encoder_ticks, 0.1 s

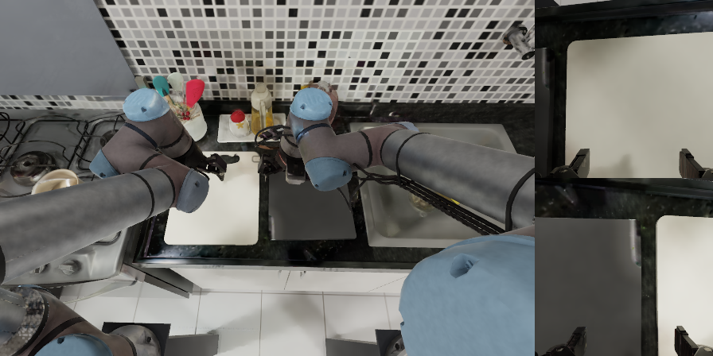R joints 106 -74 116 -133 -81 16, 454 -24 109, 0 16 -99, 0 99 16, 87. L joints 63 -82 127 -140 -101 -28, 450 192 112, 0 -21 -98, -2 98 -21, 88. Camera 72 1 806, 49 2 -87, 2 -100 -1
3249,1203,3363,531,1129,2234,87,2761,1118,3491,453,904,1729,88

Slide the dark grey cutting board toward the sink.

3092,1204,3451,475,1159,2064,88,2761,1118,3491,453,904,1729,88
